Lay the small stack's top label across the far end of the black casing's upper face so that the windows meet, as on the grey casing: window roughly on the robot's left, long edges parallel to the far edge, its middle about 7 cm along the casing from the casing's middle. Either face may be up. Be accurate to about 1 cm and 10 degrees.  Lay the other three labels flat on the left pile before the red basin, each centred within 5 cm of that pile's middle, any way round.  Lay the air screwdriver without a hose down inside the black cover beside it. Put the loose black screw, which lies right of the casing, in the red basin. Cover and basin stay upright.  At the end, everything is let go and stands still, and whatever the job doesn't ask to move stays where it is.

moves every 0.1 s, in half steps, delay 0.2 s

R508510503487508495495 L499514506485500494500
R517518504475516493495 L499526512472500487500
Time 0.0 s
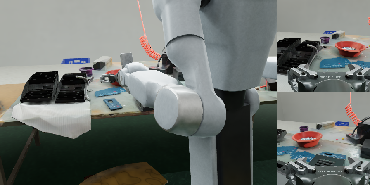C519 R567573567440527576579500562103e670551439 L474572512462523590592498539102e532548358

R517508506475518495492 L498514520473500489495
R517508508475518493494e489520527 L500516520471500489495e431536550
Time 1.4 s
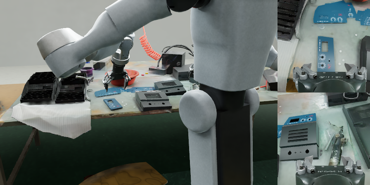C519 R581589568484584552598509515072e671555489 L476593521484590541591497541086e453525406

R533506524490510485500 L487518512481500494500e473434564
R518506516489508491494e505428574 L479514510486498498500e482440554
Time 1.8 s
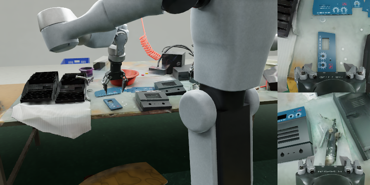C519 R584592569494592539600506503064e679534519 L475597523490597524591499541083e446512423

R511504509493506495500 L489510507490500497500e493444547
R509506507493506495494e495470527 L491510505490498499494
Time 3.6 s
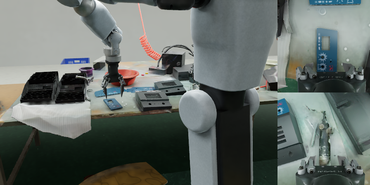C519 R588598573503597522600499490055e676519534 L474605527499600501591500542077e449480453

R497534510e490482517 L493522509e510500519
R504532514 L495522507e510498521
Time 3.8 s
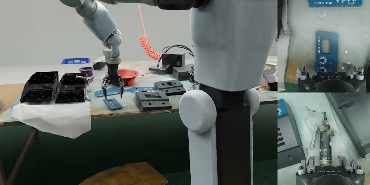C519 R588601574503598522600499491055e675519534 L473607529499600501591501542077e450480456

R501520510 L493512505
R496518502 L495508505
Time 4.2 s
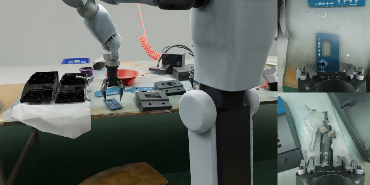C519 R588606576504598522600498491055e673518536 L472610530499600501591501542077e452481459

R502514504 L500510500e507490511
R502514504 L500510500e508488513
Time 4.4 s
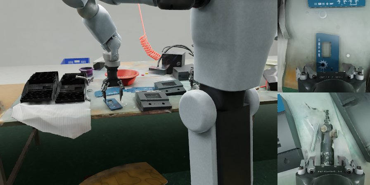C519 R587608576504598521600498491055e673517537 L472610530499600501591501542077e452481459

R500516502 L498506500
R498514500 L498504500
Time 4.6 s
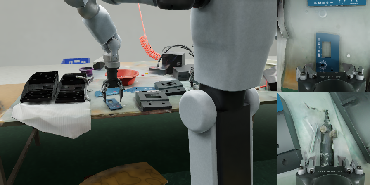C519 R588610577504598522600498491055e673517537 L472612530499600501591501542077e452480460

R498510496e495488511
R498504498e497482510
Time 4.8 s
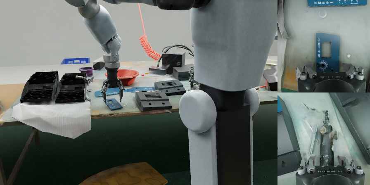C519 R588611578504598522600498491055e672517537 L472612530499600501591501542077e453480461

Le505490509
L500504500e507486509
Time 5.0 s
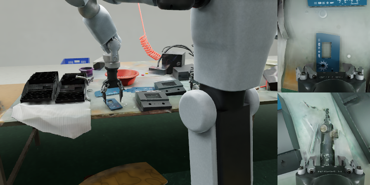C519 R588612577504598521600498491055e672516538 L472612530499600501591501542077e453480461

hold
hold
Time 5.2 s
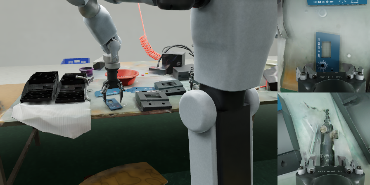C519 R588612577504598522600498491055e672515539 L472613530499600501591501541077e453479462

hold
hold
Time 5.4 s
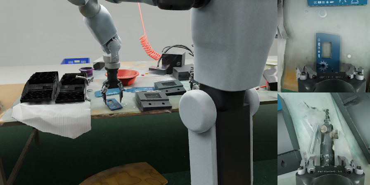C519 R588612577504598521600498491055e672515539 L472613530499600501591501541077e454479462

hold
hold
hold
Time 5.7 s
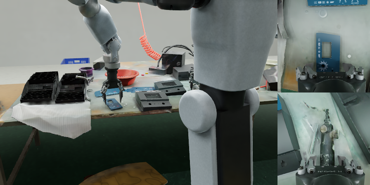C519 R588612577504598521600498491055e672515539 L472613530499600501591501542077e454478462

hold
hold
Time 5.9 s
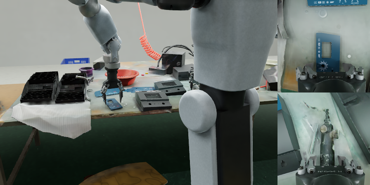C519 R588612577504598521600498491055e672515539 L472612530499600501591501542077e454478462

hold
L500498500
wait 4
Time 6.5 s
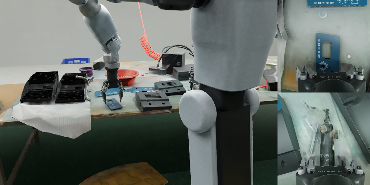C519 R588612577504598521600498491055e672515539 L472612530499600501591501542077e454478462

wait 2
R500500500500500500460 L500500498500500500478
R500500500500500500460 L500500498500500500478
R500500500500500500460 L500500498500500500485
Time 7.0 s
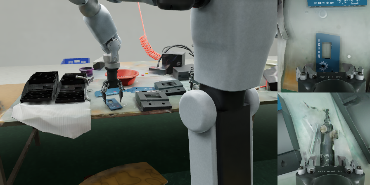C519 R588612577504598521600498491049e672515539 L472612530499600501591501542074e454478462

R500500500500500500464 L500500500500500500495
R500500500500500500464 L498500500500500500495
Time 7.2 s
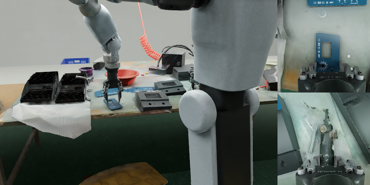C519 R588612577504598521600498491038e672515539 L472612530499600501591501541060e454478462

R500500500500500500464 L498500500500500500495
R500482498 L511488505500500500505
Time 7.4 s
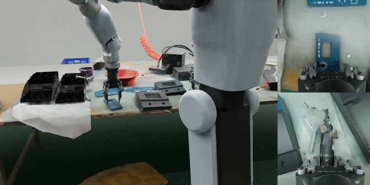C519 R588612577504598521600498491038e672515539 L472612530499600501591501541060e454478462

R500464498 L521478510
R500444504 L545458521500492500500
R501432510 L562444529500484498500
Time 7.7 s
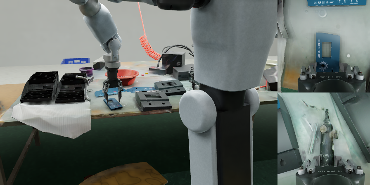C519 R589611576505598520600497491038e672514539 L473611530499600501591501542060e454477462

R505446511 L551450526502488500500
R507466509e512470503 L528470515502492500500e481544474
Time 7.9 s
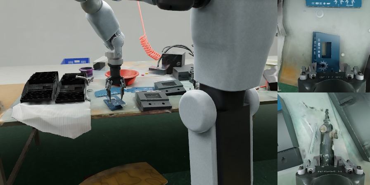C519 R589606575505598520600497491038e674513538 L478606532499600500588501547060e455475463

R507478505e509470505 L523486503500492498500
R505480507 L519488504500494498500
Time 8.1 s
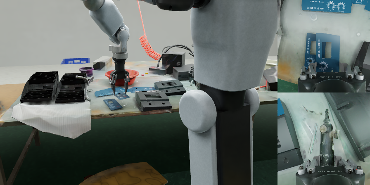C519 R590602576505598520600497491038e675510538 L481601535498600501587501550060e455476463

R503482506 L519486508502496498500
R500484504 L513488505502494498500
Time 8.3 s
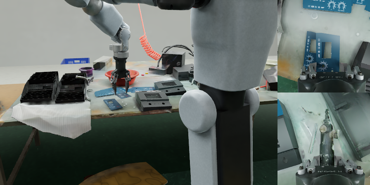C519 R592601576505598520600497491038e676508538 L483600535498600500585501553060e453481460

R500484504 L515490504e495538489
R501484506 L515490504500496498500
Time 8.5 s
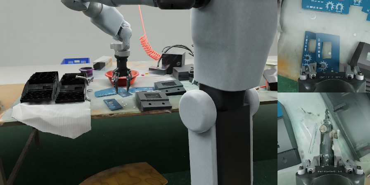C519 R592600576505598520600497491038e677507538 L484599536498600501584501554060e452484459

R501484508e504478504 L513492505
R499486508e502480504 L506496503
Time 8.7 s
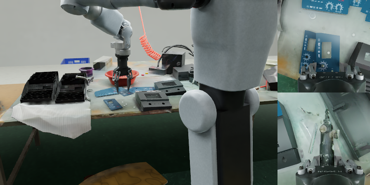C519 R593599576505598520600497491038e677506538 L485597536499600501583501555060e451487458

R497488508
R496492504
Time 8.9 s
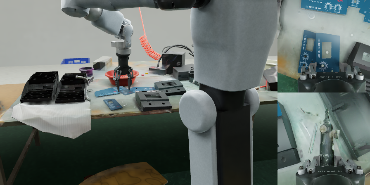C519 R593599576505598520600497491038e678505538 L486597536499600501583500556060e451489458

R495492505
R495492505
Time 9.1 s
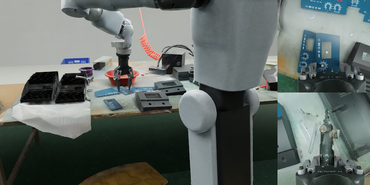C519 R593598576505598520600497491038e678504538 L486597536499600501583500556060e451489458

R496494504
R496496504
R498496504
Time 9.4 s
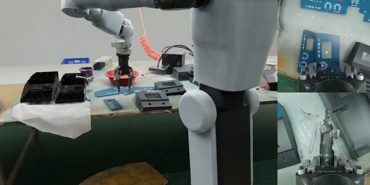C519 R593598576504598521600497491038e678504538 L486597536499600501583500556060e451489458

hold
hold
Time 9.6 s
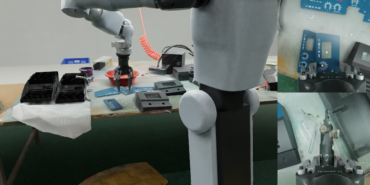C519 R593598576504598521600498491038e678504538 L486597536499600501583500556060e451489458

hold
hold
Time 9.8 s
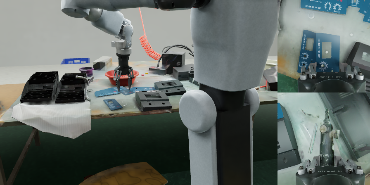C519 R593598576504598521600498491038e678504538 L486597536499600501583500556060e451490458

R510500513500496504490 L511500507500484502500
R519500524499490508490 L523500511498468502500
R534500536499488508490 L536500514498466500500e515568508
R541502540499488510490 L535500520500466500500
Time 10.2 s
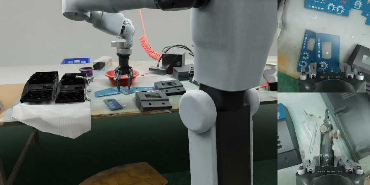C519 R593597578501598521600500495038e680503537 L487597537498600500578502563060e452494458

R541504542497488510490 L529498521500466502500
R543504541497488510490 L528500517498466502500
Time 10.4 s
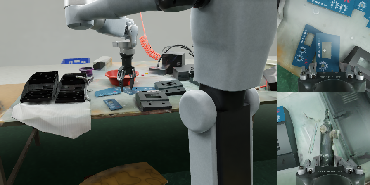C519 R596597582496598521600504500038e683500534 L490597538497600499569502573060e453500458

R541504544497488510490 L530500519498466502500
R543504541497488510490 L528500519498466502500
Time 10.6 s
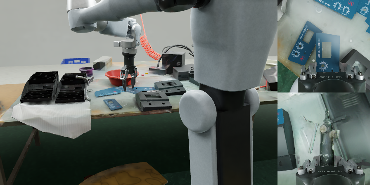C519 R599597586490598519599509506038e687498532 L493597540496600499558503581060e455503460

R543504543497488512490 L528500519500466502500e522534520
R543502543497490512490 L528500517500464502500e524536517
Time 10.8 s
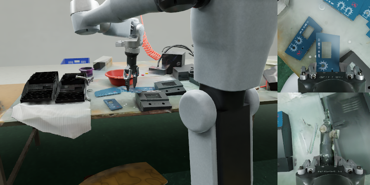C519 R602597590485597518598513512038e689496529 L495597542496600497547504588060e457505463

R543502543499490510490 L532502516498464500500
R541502542499488510490 L528500519498466502500
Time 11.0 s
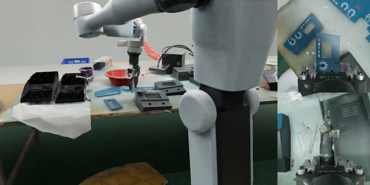C519 R606597594479596516597518517038e691495528 L498597544495600497535505594060e459508465

R544500545497486512490e472398535 L526500519498466502500
R551496556497484512490e459394543 L526500519498466502500
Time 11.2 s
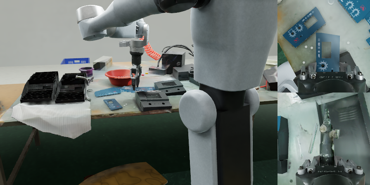C519 R609598597475596515595522521038e691491528 L501597546496600495522506597060e462510467

R562498563499482512490e453412544 L527500521498466504500
R575500570499484512490e454438540 L531500521498466504500
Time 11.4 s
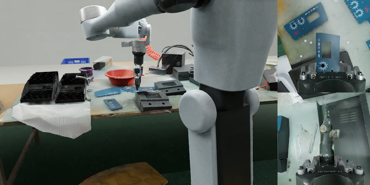C519 R609598599470595512593526525038e689484531 L504597547496600494509507599060e464510470

R565514557500492504490 L535502522498466504500
R534528532502498500490 L535502524500468504500
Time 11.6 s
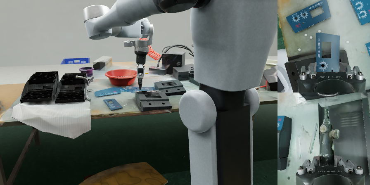C519 R613598603463593509589533532038e684478535 L507597549495600493495507600060e466510473

R507524507 L522502516500482502500
R504518502e472484521 L518504514500494500500
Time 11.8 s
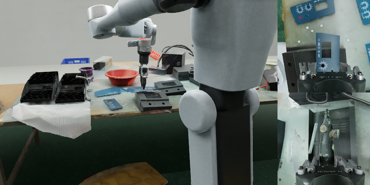C519 R619600609462592509588533534038e681475538 L510597552495600492483507598060e469509476

R502514502e470480522 L518506514500496500500
R502510504 L524506515
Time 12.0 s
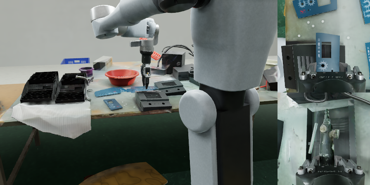C519 R619602609462592508588533535038e679475539 L512597553495600491478507597060e471510478

R501506506 L518506514500498502500
R500508504 L513504511
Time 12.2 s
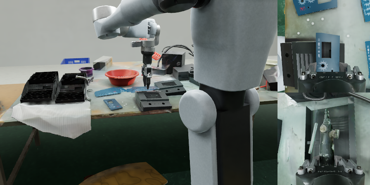C519 R620603609462592508588533535038e677474541 L514598554496600491477508597060e473510479

R500508500e474484517 L511506509500498500500
R500508500e468480520 L509506509
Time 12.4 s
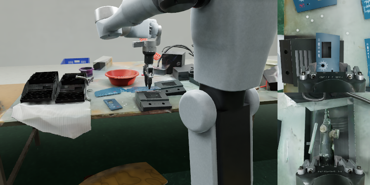C519 R620604609462592509588533535038e676473542 L516598555496599491476508597060e474510481

R502506504 L513504511
R502504504 L513502511502498502500
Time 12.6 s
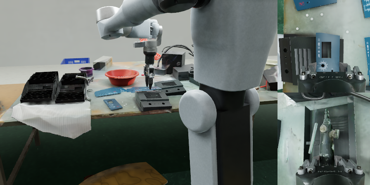C519 R619605609462592508588533535038e674472543 L517599556496599491475508597060e475511481

R500502504 L507502507
Re487494508
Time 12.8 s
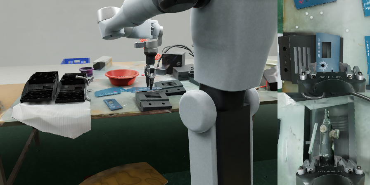C519 R620605609462592508588533535038e672471544 L518599556496599491475508596060e476511482

Re487494508
R502498504
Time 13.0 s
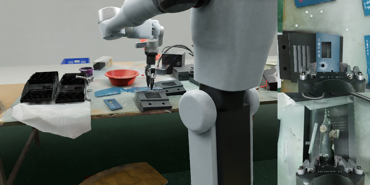C519 R620606609462592508588533535038e672471544 L519599557496599491474508596060e477511482

R501496506
R498498504
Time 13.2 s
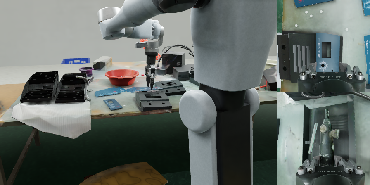C519 R620606609462592508588533535038e671470545 L519599557495600491474507596060e477511482

hold
hold
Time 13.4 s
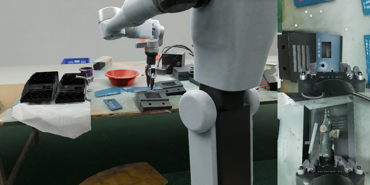C519 R620606609462592508588533535038e671470545 L519599557495600491474507596060e477511482

hold
hold
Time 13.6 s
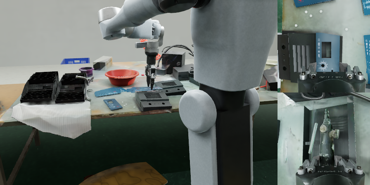C519 R620606609462592508588533535038e671470545 L519599557495600491474507596060e477511482

hold
hold
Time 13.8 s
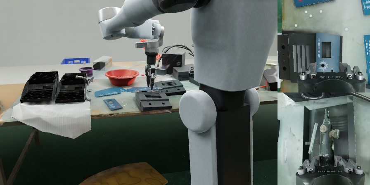C519 R620606609462592508588533535038e671470545 L519599557495600491474507596060e477511482

R500508500 L498504504
R500516500498500502490 L499510506498502498500
R500522496 L497514508
R500522498e474502517 L497514510e512520501
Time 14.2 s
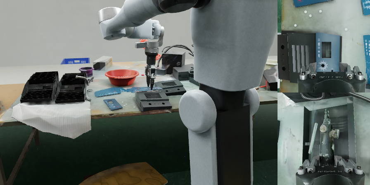C519 R619606609461592508588534535038e670471545 L519600558495600491474507596060e477511483

R498516498e472496515 L499508506e508518499
R504512496 L504502500
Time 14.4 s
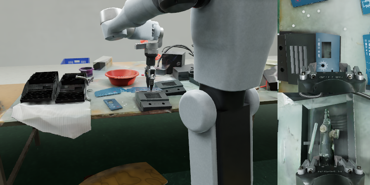C519 R619608609461592508587535534038e669472546 L518602559495599491475508597060e479512483

R507510495 L502500500
R504510498
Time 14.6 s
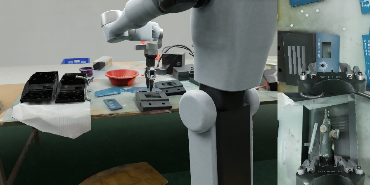C519 R619609610460591508587535535038e666471548 L518602559495599491475508596060e480514483

R502506498500500500514 L502502498500502500514
R502504498498500500512e489496505 L502500498500502500508
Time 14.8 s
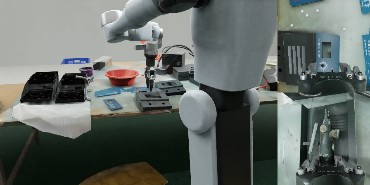C519 R619610609461592508587534534038e666471548 L518602559495599491475508596060e480514483

R502504496498500500510e489496505 L502500500500502500505
R509510493
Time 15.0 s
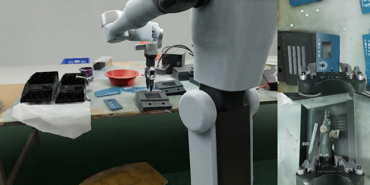C519 R619610610460591508587535534042e665471548 L518603559496599491475508597066e480514483

R513510488
R511510491
